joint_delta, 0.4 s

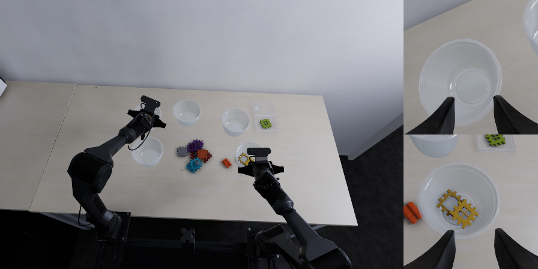R joints 28 63 -34 -35 39 43, 264 -251 177, 63 -8 -77, 7 -99 16, 36. L joints -18 102 -67 40 29 -33, 449 227 157, 65 12 -75, -15 -95 -29, 37. Camera -129 -45 1052, 50 3 -87, 10 -99 2

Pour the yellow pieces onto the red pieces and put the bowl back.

R701758405315575765501 L611224717315482635556
